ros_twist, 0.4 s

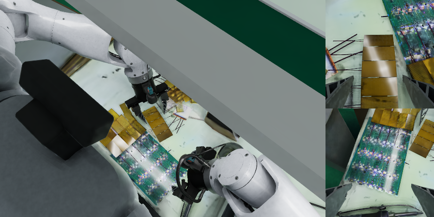R 181 -99 116, -11 49 -87, 98 21 0, 82. L 282 99 24, -15 -47 -87, -95 32 -1, 66. Camera 40 -156 815, 32 29 -90, 66 -75 0

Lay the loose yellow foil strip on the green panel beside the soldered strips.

right_twist: {linear: {x: 0.000, y: 0.000, z: 0.000}, angular: {x: 0.00, y: 0.00, z: 0.00}}
right_gripper: {position: 0.082}
left_twist: {linear: {x: -0.004, y: -0.011, z: -0.018}, angular: {x: 0.00, y: 0.00, z: 0.00}}
left_gripper: {position: 0.065}
